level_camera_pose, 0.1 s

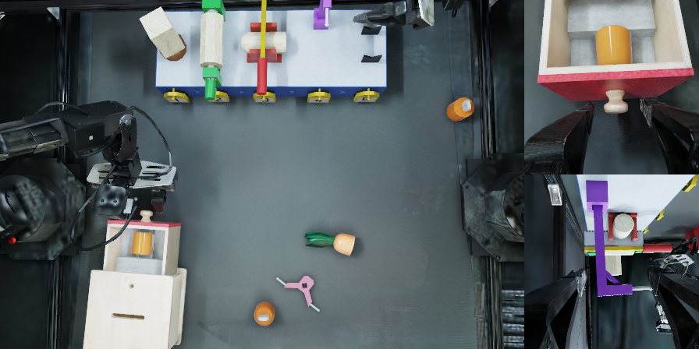R 114 672 339, -77 63 -4, 5 0 -100, 60. L -272 812 -5, -4 71 -70, -100 0 5, 45. Camera 868, -6 99 8, 100 6 0
R529668335423563496505500400060 L432703249496571430400500505045

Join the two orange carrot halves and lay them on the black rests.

R527668319427564477534505406061 L432702249497571430400501505046
